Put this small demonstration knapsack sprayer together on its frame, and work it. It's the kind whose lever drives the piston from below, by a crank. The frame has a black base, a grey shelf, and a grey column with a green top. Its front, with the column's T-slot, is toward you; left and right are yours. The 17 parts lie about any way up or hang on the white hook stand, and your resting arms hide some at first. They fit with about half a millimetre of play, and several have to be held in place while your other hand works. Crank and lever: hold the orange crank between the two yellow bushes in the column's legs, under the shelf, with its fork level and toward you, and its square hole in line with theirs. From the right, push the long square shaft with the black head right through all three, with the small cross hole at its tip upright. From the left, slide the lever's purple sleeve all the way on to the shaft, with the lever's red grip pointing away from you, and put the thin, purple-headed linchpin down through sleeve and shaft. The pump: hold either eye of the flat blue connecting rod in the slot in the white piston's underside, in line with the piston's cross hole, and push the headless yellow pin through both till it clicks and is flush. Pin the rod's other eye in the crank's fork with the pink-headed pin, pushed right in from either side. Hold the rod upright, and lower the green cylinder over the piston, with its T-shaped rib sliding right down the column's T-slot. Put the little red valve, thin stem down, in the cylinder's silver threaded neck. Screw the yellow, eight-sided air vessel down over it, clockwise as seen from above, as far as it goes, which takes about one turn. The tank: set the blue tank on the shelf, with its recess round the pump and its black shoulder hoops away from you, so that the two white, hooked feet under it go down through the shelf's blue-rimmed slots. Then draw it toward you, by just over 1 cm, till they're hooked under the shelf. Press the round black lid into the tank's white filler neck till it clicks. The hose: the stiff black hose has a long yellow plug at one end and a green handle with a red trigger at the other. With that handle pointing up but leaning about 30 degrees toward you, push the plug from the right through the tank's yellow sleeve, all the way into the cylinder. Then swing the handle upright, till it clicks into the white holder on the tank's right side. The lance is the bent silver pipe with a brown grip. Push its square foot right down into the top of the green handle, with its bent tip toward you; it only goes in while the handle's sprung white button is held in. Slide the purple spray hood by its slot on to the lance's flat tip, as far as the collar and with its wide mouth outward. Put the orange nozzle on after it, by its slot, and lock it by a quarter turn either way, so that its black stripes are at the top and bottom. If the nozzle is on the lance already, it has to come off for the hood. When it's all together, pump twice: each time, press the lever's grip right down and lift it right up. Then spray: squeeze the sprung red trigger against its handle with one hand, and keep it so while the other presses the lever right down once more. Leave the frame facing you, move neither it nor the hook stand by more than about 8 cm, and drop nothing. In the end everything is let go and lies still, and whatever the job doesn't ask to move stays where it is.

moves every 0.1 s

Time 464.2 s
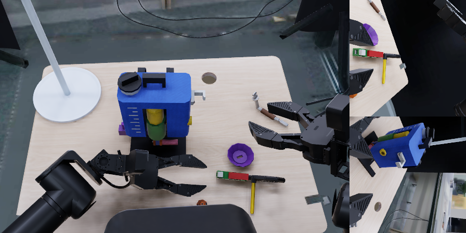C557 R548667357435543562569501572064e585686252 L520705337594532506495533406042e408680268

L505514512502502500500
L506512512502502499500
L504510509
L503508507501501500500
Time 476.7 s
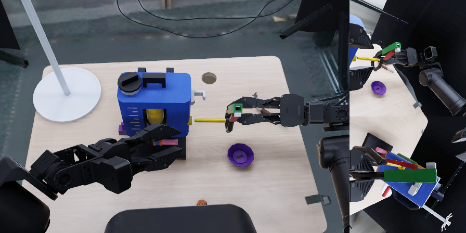C557 R536691376404523513500449586013e593672285 L502662339578537551510573432033e386663260

Re506496501 L493517507484489485500
R501502499 L492517507484489485500
L490519508485488486500
L490519507485488486500
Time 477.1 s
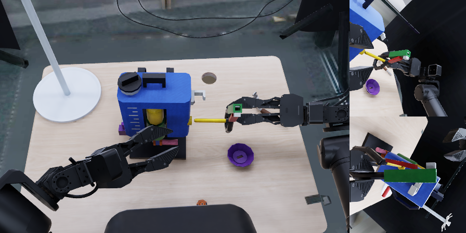C557 R536691376404523513500449586013e595671285 L499668342577530557538550422033e391672250

L490519506484489485500
L490519507484489485500
L490520508485488485500
L490519507485488485500e527519472
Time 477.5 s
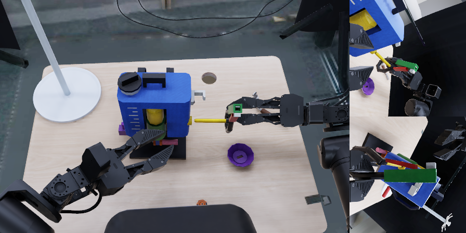C557 R536691376404523513500450586013e595671285 L495674345573526563559523422033e398679240

L490520506484489485500
L490519507484488485500
L493513504491493492500
Re504497501 L497506500497498498500
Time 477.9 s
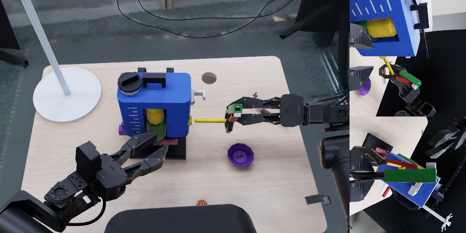C557 R536691376404523513500450586013e595671285 L492680347570525567569501428033e407684232

Re504497501 L499502500
L500502499
L500502499
L500502499
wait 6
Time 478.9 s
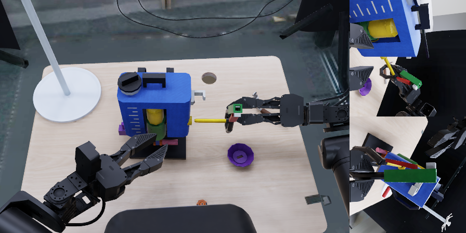C557 R536691376404523513500450586013e596671285 L492680347569525567570500428033e407684232

hold
R498499500
R495499500499499501490
R493500500
R493501500
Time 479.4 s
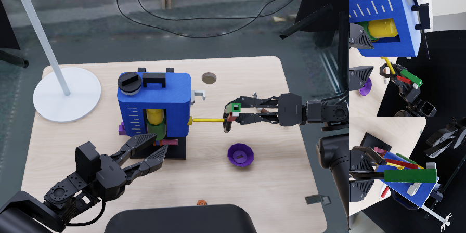C557 R534691376403522512500450587013e595671286 L492680347569525567570500428033e407684232

R493500500
R492500499
R492500499
R492499499
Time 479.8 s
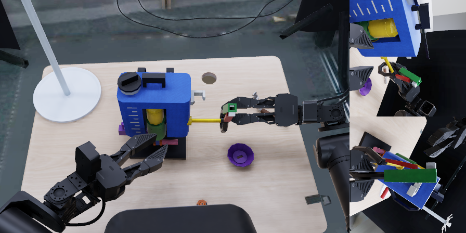C557 R532691376403523512499450587013e595671285 L492680347569525567570500428033e407684232

R491498500
R492498500
R492498500
R491499499
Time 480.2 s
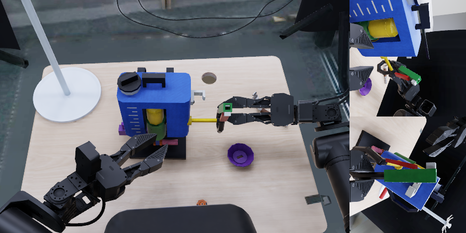C557 R530691376403523512499450587013e594672285 L492680347569525567570500428033e407684232

R491499499
R491499499
R491498500
R492498500
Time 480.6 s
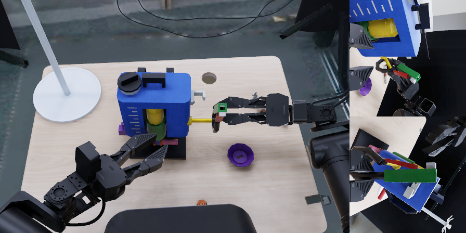C557 R527691376403523512499450587013e594672285 L492680347569525567570500428033e407684232

R492498499
R491498499
R491499499
R491499500
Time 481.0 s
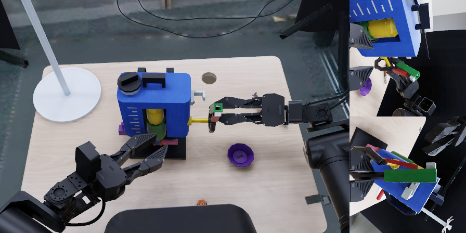C557 R525691376403523512499450587013e593673285 L492680347569525567570500428033e407684232

R491498500
R492498500
R492498499
R491498499
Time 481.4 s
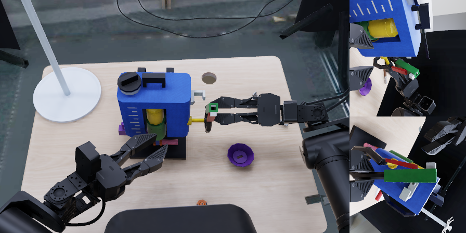C557 R522691376403523512499450587013e592673285 L492680347569525567570500428033e407684232

R491498499
R491498500
R491498500
R491498499
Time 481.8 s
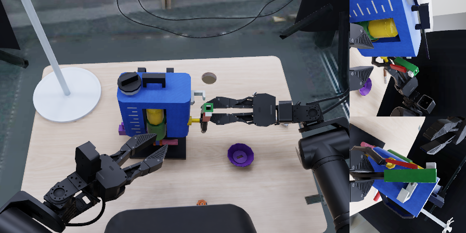C557 R519691376403523512499451587013e591673285 L492680347569525567570500428033e407684232

R491498499
R491498499
R491498499
R491498499
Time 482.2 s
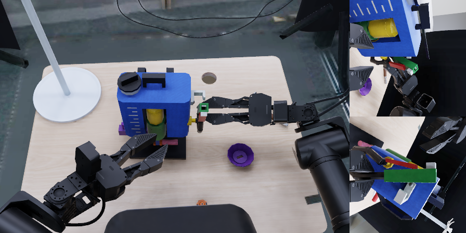C557 R516691376403523512499451587013e591674285 L492680347569525567570500428033e407684232

R490498499
R491498499
R494498499
R497498499
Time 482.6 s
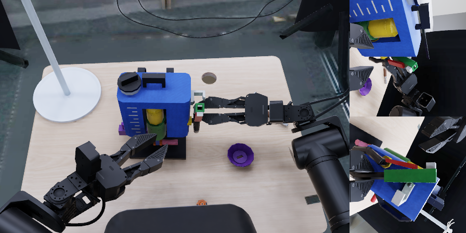C557 R514691376403523512500451587013e590674285 L492680347569525567570500428033e407684232

R498498499
R498498500
R498498500
R498498500
R498498500
R499498500
R499498500
R499500499496499500490
R499502498492499500490
R499502498490499500490
R499502497489499500490
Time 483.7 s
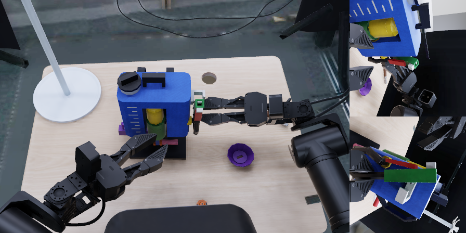C557 R514692376403524510499459591013e590674285 L492680347570525567569500428033e407684232

R499502497489499500490
R499502497490500500490
R499502497490500500490
R499502496489500500490
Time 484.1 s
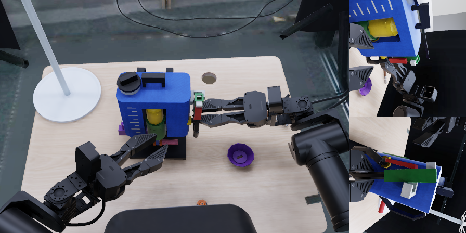C557 R514693375403525505499477597013e592673285 L492680347570525567569500428033e407684232

R499502496489499500490
R500502496490499500490
R500502497490499500490
R500502496489499500490
